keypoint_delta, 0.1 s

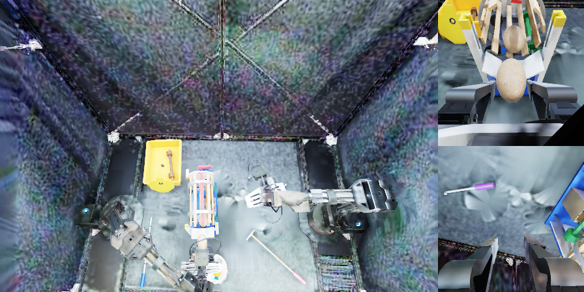R 153 995 276, -10 94 33, -94 1 -33, 30. L -76 1086 96, -5 55 84, 100 2 4, 40. Camera 1236, -1 89 45, 100 1 0

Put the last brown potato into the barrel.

R500500500504500501495500499 L502483511463505496543508499
